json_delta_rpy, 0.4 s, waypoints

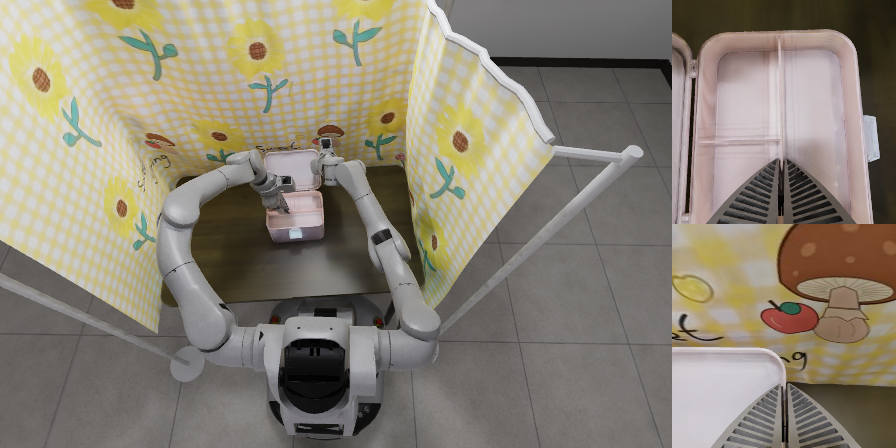R 780 37 190, 66 19 -73, 18 -98 -9, 2. L 585 160 123, 3 -26 -97, -100 -9 0, 2. Camera -155 -40 1425, 47 0 -88, 2 -100 1

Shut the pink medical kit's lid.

{"right": {"position": {"x": -7.4, "y": 1.3, "z": 15.0}, "rotation": {"roll": -0.7, "pitch": 0.8, "yaw": 0.9}, "grip": 0.00}, "left": {"position": {"x": 3.2, "y": 1.5, "z": -1.1}, "rotation": {"roll": -0.2, "pitch": 0.1, "yaw": 0.3}, "grip": 0.00}}
